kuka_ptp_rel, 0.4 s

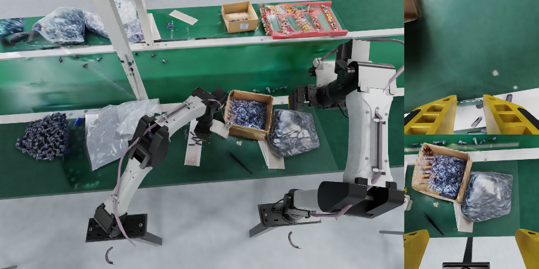R joints -13 78 97 -84 -6 -10, 274 -356 309, 43 2 -90, -2 -100 -3, 94. L joints -45 146 129 -72 -1 68, 354 -37 23, 2 0 -100, -92 39 -2, 28. Camera -122 -8 871, 49 -1 -87, -7 -100 -3

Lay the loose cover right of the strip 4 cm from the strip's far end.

L: PTP_REL {A1 3.46, A2 1.72, A3 3.25, A4 4.69, A5 -2.92, A6 -35.71}
L: GRIP(17.3)
